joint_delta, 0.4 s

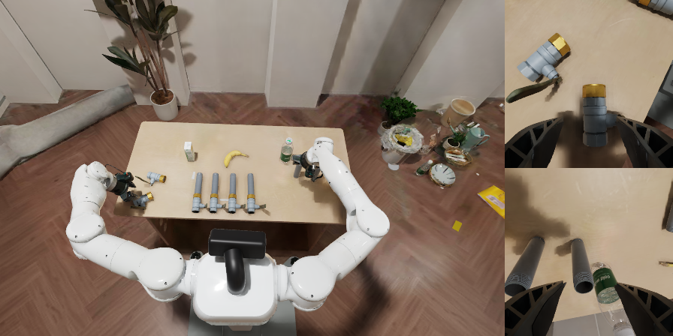R joints -11 -40 10 -77 -43 -53 49, 580 -248 185, 36 14 -92, 4 99 16, 53. L joints 12 -18 10 -50 -36 -1 -68, 423 523 93, 22 -33 -92, -85 -53 -1, 55. Camera -153 -35 1273, 54 1 -84, 6 -100 2

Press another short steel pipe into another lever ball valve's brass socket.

R506486481483396485489499 L503502505500504503498501
